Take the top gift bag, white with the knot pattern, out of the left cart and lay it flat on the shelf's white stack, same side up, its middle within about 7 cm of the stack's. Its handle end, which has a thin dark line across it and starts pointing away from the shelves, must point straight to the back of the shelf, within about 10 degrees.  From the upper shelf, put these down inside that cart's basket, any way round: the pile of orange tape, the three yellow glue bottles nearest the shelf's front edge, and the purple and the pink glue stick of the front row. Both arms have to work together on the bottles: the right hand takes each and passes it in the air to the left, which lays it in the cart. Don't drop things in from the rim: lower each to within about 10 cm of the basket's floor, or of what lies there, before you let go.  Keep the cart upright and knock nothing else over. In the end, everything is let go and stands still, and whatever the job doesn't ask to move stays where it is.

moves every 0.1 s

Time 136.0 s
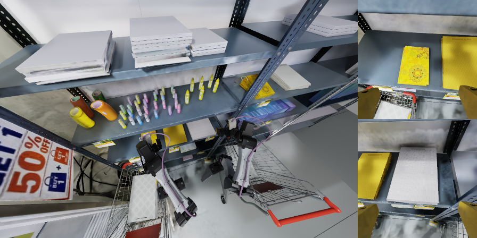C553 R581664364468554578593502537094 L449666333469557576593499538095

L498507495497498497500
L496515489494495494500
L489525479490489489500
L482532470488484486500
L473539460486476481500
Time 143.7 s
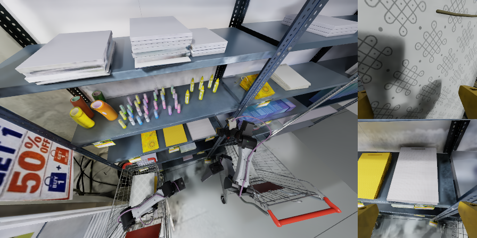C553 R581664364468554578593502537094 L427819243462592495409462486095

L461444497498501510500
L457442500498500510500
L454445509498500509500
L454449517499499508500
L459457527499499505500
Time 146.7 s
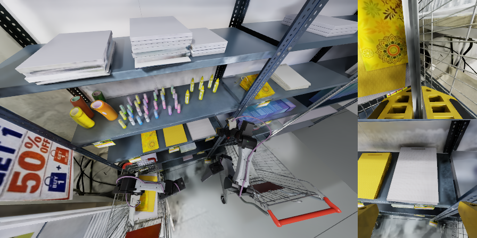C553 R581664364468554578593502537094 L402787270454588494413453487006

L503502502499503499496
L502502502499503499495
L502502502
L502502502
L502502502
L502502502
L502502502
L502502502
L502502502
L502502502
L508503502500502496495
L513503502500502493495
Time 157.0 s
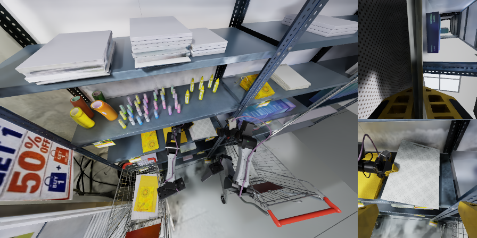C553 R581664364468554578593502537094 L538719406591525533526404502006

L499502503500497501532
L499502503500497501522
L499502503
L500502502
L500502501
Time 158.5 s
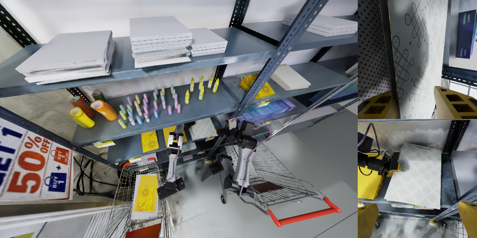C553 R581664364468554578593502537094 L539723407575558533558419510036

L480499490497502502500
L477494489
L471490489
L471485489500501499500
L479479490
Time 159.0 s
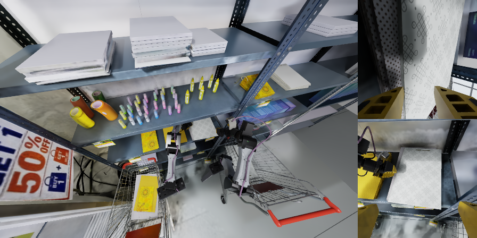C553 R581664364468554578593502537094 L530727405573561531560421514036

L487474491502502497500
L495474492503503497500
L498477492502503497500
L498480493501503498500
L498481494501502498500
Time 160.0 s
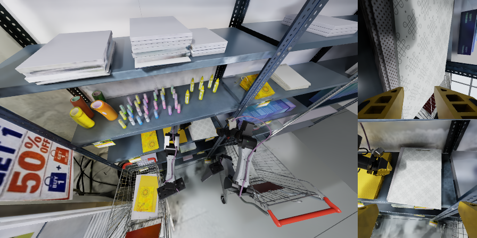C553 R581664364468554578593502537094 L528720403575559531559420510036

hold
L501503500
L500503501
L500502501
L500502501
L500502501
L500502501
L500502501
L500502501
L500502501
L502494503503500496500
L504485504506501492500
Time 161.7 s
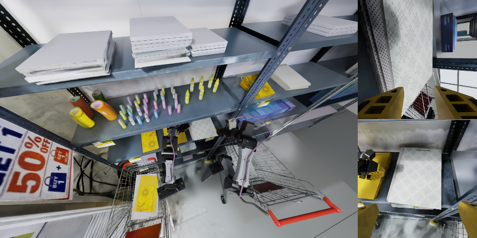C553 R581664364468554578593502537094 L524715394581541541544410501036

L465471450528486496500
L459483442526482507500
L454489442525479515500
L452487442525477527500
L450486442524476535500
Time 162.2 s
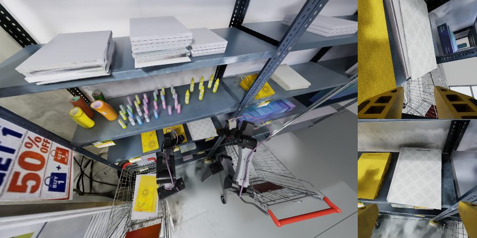C553 R581664364468554578593502537094 L509711364565536566556418490036

L453483442523477541500
L454487440519478543500
L459483447516480542500
L462480454512481540500
L469473464507485536500
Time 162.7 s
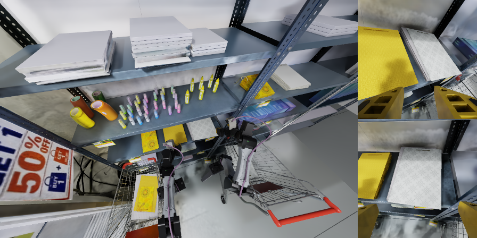C553 R581664364468554578593502537094 L496693343531528591589459482036

L475465471503487534500
L483453479501492529500
L491444481502496526500
L495440485502499520500
L498439489502502516500
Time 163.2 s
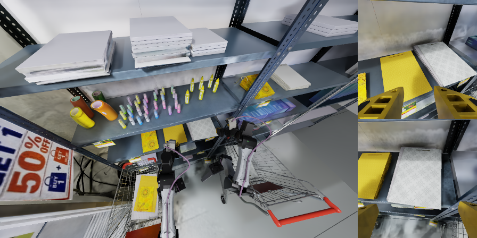C553 R581664364468554578593502537094 L493669335519525595598489484036

L496436499501503511500
L495434506501504507500
L491437517501504504506
L489441525502505502506
L485454535500506501500
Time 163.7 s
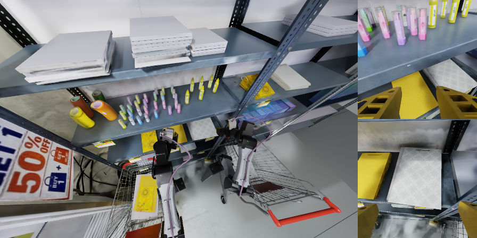C553 R581664364468554578593502537094 L488637340519521596598500481042

L481463543499506500500
L481473542499506500500
L483479539499505500500
L489485527500504500500
L493485517502503500500
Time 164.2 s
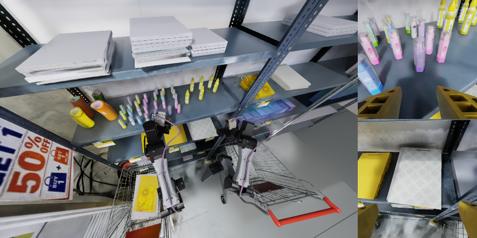C553 R581664364468554578593502537094 L480629357523524594597497477042

L498488506503502501500
L499491502
L499495502
L498496502
L498497502
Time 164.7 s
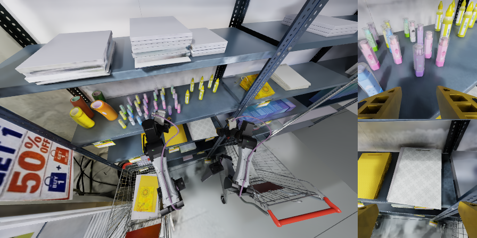C553 R581664364468554578593502537094 L480627358525523594597498475042

L498497502
L498497502
L498498502
L498499501
L499499501
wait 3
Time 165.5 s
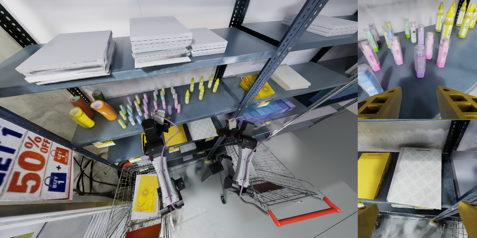C553 R581664364468554578593502537094 L479626358525523594597498475042

hold
hold
hold
hold
hold
L499499505500498500500
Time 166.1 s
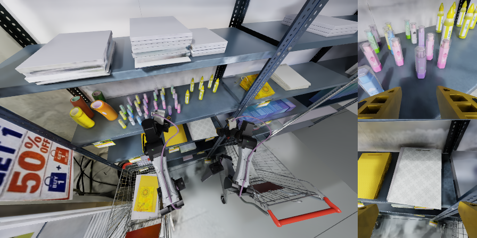C553 R581664364468554578593502537094 L479626358524522595597499476042

L498498510501496500500
L501499519501496500500
L506499526
L510501532501499499500
L511502535
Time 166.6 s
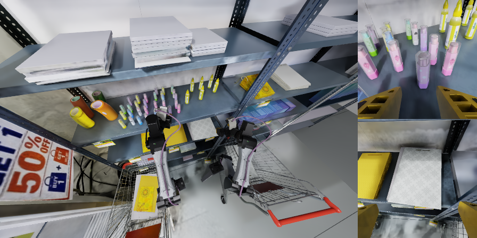C553 R581664364468554578593502537094 L481628367522523595597500477042

L510502534501500499500
L509501532
L507498527
L508498522502500499500
L506496515
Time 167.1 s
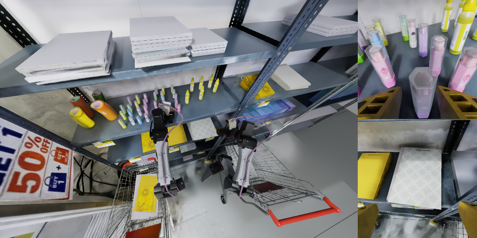C553 R581664364468554578593502537094 L485632378523525594597500476042

L505495511
L504495506502500499495
L503494503501500499495
L503495501501500499490
L502495501501500498490
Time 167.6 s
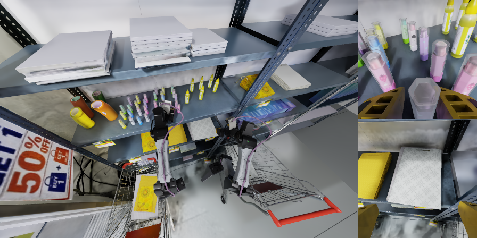C553 R581664364468554578593502537094 L485631381523523594597500476032

L503498501500500498490
L503498501500500498490
L503498501500500499490
L501498501500500499490
L500498500500500500495
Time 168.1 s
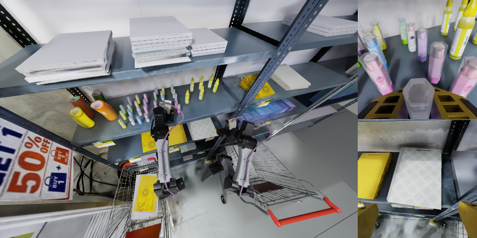C553 R581664364468554578593502537094 L486631381523523594597499476022

L500499500500500500495
L500500499500500500495
L500501499500500500505
L498502498498499500500
L495503497495497500500
L491501487493491500500
L487499478492485500500
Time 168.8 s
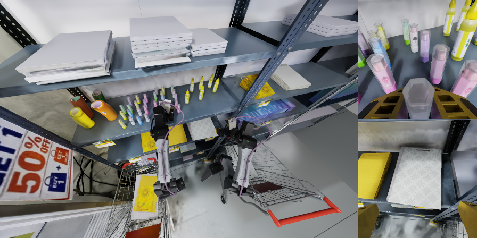C553 R581664364468554578593502537094 L485630380519525595598498480022

L485501456490477500500
L485498435490471501500
L492495415492472503500
L496497407492474504500
L493514420488481505500
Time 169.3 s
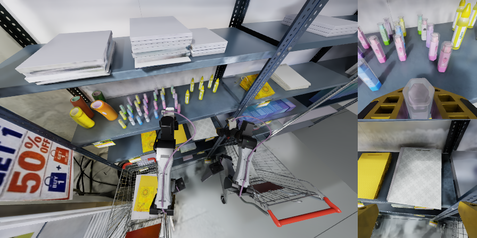C553 R581664364468554578593502537094 L486624358497530595600500503022

L488531438484486506500
L470552459477488507500
L457565469474489507500
L450579472470490504500
L452583469470494500500
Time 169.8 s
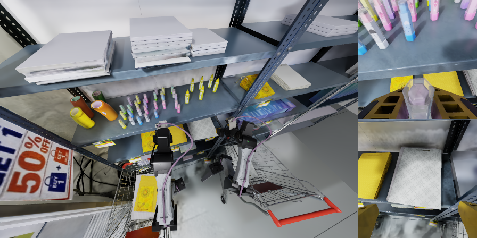C553 R581664364468554578593502537094 L474636339476546585597508523022

L460578463474497495500
L465572458479498492500
L465565459484495490500
L462563464486493489500
L456564476487492489500
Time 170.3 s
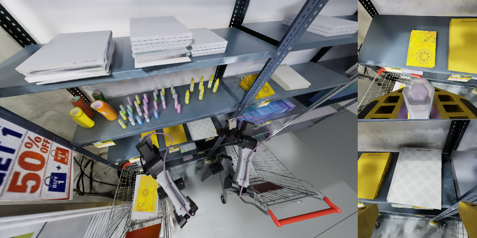C553 R581664364468554578593502537094 L449665321465571561590507544022

L452565485487492489500
L448568494487493490500
L445568498487494492500
L447570493488494493500
L449570486488493494500
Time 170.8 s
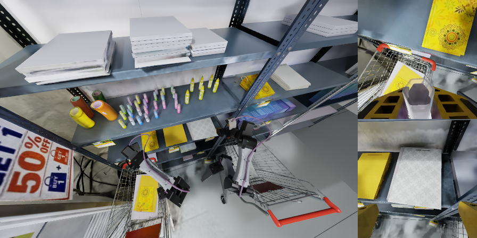C553 R581664364468554578593502537094 L427694317472587540583501556022

L455572477487492495500
L460575472486492494500
L469579465486492493500
L475580460486491492500
L485581455487491491500
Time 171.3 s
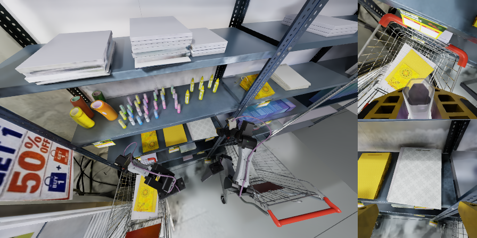C553 R581664364468554578593502537094 L413725306479596520575503566022

L490580453487492491500
L498580457489493491500
L503580462490494492500
L510583475491496492500
L514585485492499492500
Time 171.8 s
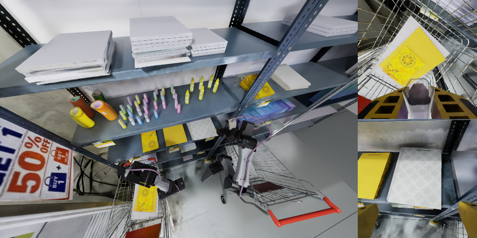C553 R581664364468554578593502537094 L412758292490599505568503573022

L517587495492501492500
L520588501493502491500
L522587506493503491500
L520586509493503491500
L516581508494503493500
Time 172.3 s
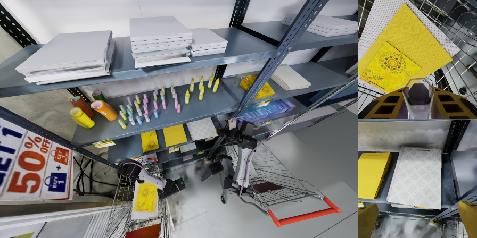C553 R581664364468554578593502537094 L419791293502600497571500570022

L516578506494502493500
L518568502495502493500
L519560499495501493500
L520545495496500493500
L520535492496500493500
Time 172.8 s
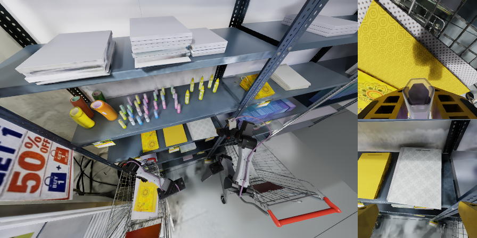C553 R581664364468554578593502537094 L419821298504600494574501568022

L522523490496500493500
L522516490496500493500
L524509489496500492500
L524505489496500492500
L524503489496500492500
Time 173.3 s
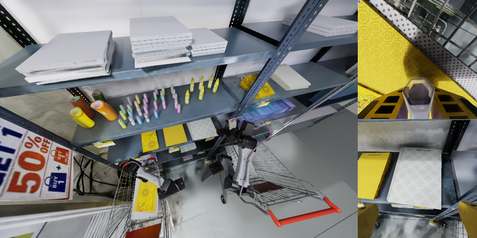C553 R581664364468554578593502537094 L418826298503600494574502568022

L525503489496500492500
L525503489496500492500
L525503489496500492500
L524503489496500492500
L520502491497500493500
L513501494498500495500
L506499498
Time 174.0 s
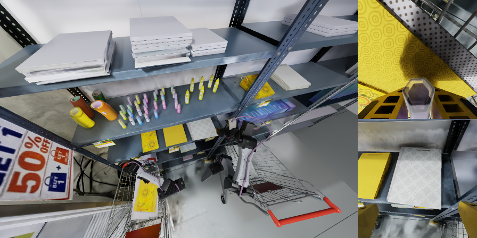C553 R581664364468554578593502537094 L424826295510599490574499568022

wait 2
L498499501
L498499501
L498499501
L498499501
L498499501
L497499501
L497499501
L497499501
L498499501
L498499501500500501520
L498499501500500501520
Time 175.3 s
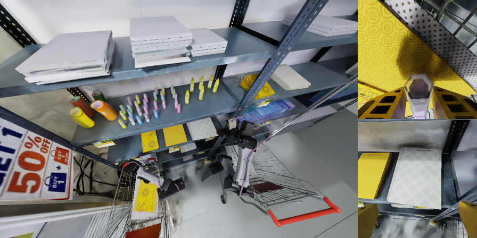C553 R581664364468554578593502537094 L425826295510599490574499568035

L498499501500500501513
L497500501
L497500501
L497500501
L499495501
L500490500
